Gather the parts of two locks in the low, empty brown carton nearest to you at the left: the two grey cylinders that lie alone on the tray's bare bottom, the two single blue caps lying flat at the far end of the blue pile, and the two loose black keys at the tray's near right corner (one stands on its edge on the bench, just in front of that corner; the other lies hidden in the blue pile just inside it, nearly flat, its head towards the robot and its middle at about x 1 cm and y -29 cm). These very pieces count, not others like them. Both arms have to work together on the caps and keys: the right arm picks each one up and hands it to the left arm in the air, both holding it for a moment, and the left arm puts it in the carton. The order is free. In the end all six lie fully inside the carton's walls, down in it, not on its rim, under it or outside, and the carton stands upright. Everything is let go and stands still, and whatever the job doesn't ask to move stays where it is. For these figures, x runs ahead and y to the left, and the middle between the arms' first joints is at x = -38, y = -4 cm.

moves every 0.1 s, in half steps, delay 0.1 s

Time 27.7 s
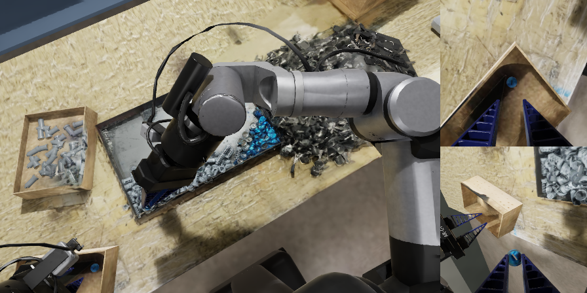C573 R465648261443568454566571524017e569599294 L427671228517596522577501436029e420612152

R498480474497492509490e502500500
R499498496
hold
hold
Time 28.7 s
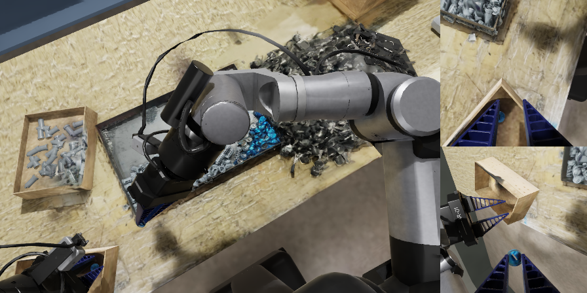C573 R465644255442564449560576527017e569599294 L442667237541585534575491434029e420622153

L599396568548494425500e519606503
L568388551545492429500e527596502
L536402534535492443500e525574502
L514436520521494466500e517544503
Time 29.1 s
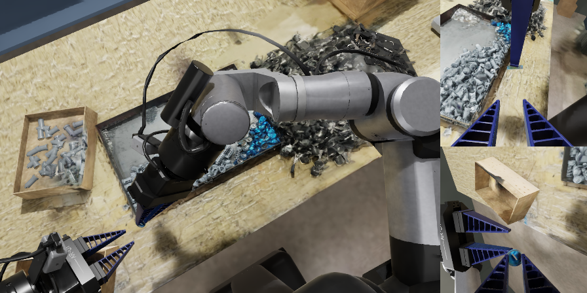C573 R465644255442564449560576527017e569599294 L461647249573539557568475431029e423641153

L501474508510498486500e507518503
L498494502
hold
hold
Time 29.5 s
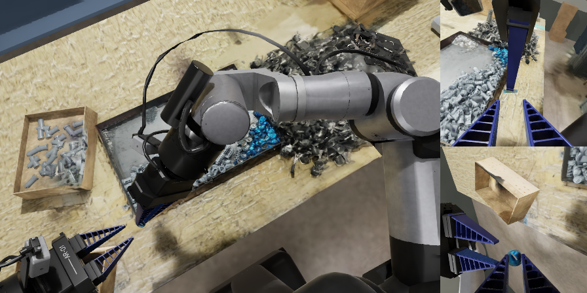C573 R465644255442564449560576527017e569599294 L462642251575527560566473430029e425646154

hold
L512504510e499502506
L534514531e499508516
L542516533e498510523
L527508516e498506514
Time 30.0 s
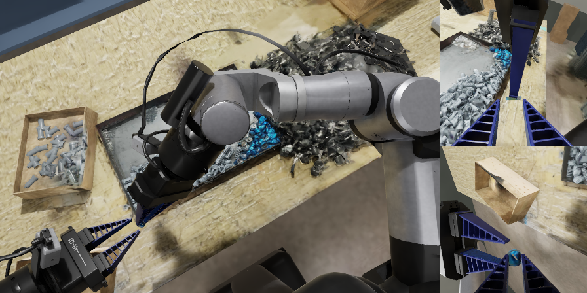C573 R465644255442564449560576527017e569599294 L466644255575527561566472431029e425647155

L509500503
hold
hold
hold
L500498500500500502470
